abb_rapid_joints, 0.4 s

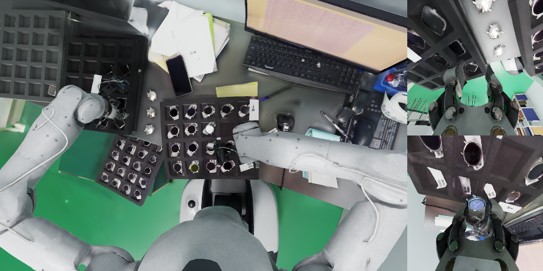R joints 10 -58 -26 -109 -19 -24 66, 323 -101 82, 0 -1 -100, 96 29 0, 37. L joints -27 -37 47 -83 -10 -13 -58, 436 388 120, 0 0 -100, -56 -83 0, 43. Camera 346 -75 991, -1 15 -99, -1 -99 -15
T_ROB_R: MoveAbsJ [10.3,-58.5,-26.3,-109.3,-19.1,-23.9,65.8], vmax, fine, tool0;
T_ROB_R: g_MoveTo 36.8;
T_ROB_L: MoveAbsJ [-26.7,-36.7,46.8,-83.0,-10.3,-12.7,-57.9], vmax, fine, tool0;
T_ROB_L: g_MoveTo 43.3;

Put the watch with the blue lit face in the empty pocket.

T_ROB_R: MoveAbsJ [7.5,-68.3,-23.1,-99.0,-13.7,-17.9,68.1], vmax, fine, tool0;
T_ROB_R: g_MoveTo 29.6;
T_ROB_L: MoveAbsJ [-20.2,-38.7,41.5,-73.2,-15.8,-5.8,-60.5], vmax, fine, tool0;
T_ROB_L: g_MoveTo 43.1;
